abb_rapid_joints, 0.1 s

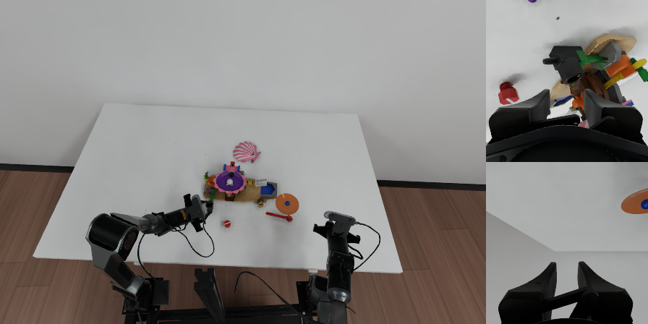R joints -16 34 -15 -1 22 2, 207 -362 175, 77 -26 -58, 29 96 -5, 23. L joints -25 96 -24 37 -34 13, 298 101 77, 55 -58 -60, 83 39 39, 39. Camera -156 -22 1053, 57 -2 -82, 1 -100 3
T_ROB_R: MoveAbsJ [-15.8,34.2,-14.7,-1.3,21.7,1.8], vmax, fine, tool0;
T_ROB_R: g_MoveTo 23.1;
T_ROB_L: MoveAbsJ [-24.9,96.3,-24.2,36.7,-34.4,12.7], vmax, fine, tool0;
T_ROB_L: g_MoveTo 38.5;

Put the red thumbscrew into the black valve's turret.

T_ROB_R: g_MoveTo 23.0;
T_ROB_L: MoveAbsJ [-37.7,91.1,-32.9,20.8,-9.2,44.3], vmax, fine, tool0;
T_ROB_L: g_MoveTo 37.9;
